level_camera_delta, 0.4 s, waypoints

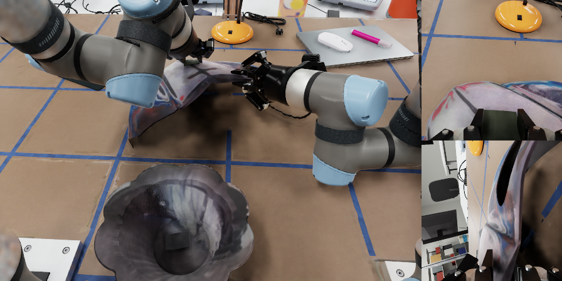R 61 394 572, -61 34 71, 13 93 -34, 22. L -49 373 623, 15 73 66, 99 -11 -11, 38. Camera 481, -1 73 68, 100 1 0

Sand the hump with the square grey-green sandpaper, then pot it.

R501502499499500500478 L486501490508501489463
